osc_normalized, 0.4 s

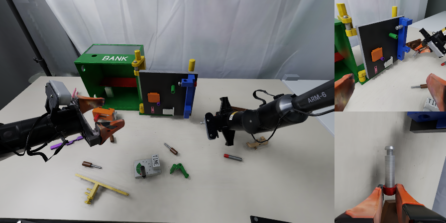R 376 -204 46, 66 14 -74, 74 10 67, 17. L 277 145 194, 63 -73 -26, -76 -65 -2, 100. Camera -14 -12 481, 72 0 -70, 0 -100 0

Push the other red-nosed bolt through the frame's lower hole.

[0.087, 0.078, 0.039, 0.160, -0.292, -0.015, 1.00, 0.000, 0.000, 0.000, 0.000, 0.000, 0.000, -1.00]
